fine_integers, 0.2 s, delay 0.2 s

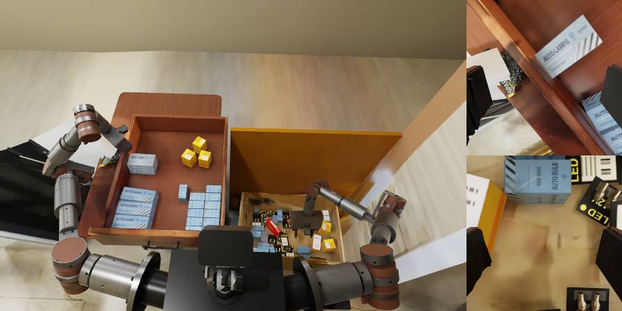R 307 -380 -295, -40 -2 -92, -4 100 0, 72. L 479 423 226, 30 -1 -95, -62 -76 -18, 72. Camera -147 -5 1121, 54 0 -84, 2 -100 2
30701,-37971,-29511,594,-27264,135,7162,47883,42327,22588,-28300,10448,-4355,7200

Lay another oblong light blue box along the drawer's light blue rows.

30473,-38112,-30599,560,-27299,141,7172,47886,42325,22608,-28299,10448,-4361,7120
